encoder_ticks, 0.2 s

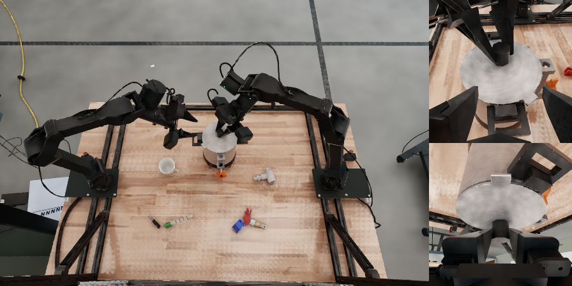R joints -27 112 109 -63 -34 -52, 124 -14 228, -34 55 -77, -85 -53 0, 24. L joints 36 77 66 -25 28 19, 120 79 266, -5 -84 -54, -100 6 -1, 54. Camera -313 0 1017, 45 1 -89, 0 -100 -1
1744,3321,3293,1327,1661,1456,24,2455,2927,2795,1766,2364,2262,54

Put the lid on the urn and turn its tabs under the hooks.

1746,3294,3238,1382,1671,1498,0,2455,2927,2795,1766,2364,2262,55
